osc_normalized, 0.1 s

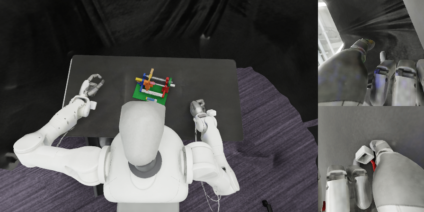R 374 -343 21, 60 -54 -60, -67 -74 0, 45, tips -43 -72 199, -39 -125 198, -17 -77 100, 3 -78 93, 23 -84 83. L 490 276 185, 52 -84 -18, 77 54 -34, 26, tips -44 77 197, -42 110 197, -20 75 101, 1 77 96, 18 80 85. Camera -9 -42 1240, 30 -2 -95, -2 -100 1

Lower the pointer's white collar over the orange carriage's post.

[0.000, 0.000, 0.000, 0.000, 0.000, 0.000, 0.10, 0.000, 0.000, 0.000, 0.000, 0.000, 0.000, 0.000, 0.000, 0.000, 0.000, 0.000, 0.000, 0.000, 0.000, 0.000, 0.000, 0.000, 0.000, 0.000, 0.000, 0.000, 0.42, 0.000, 0.000, 0.000, 0.000, 0.000, 0.000, 0.000, 0.000, 0.000, 0.000, 0.000, 0.000, 0.000, 0.000, 0.000]
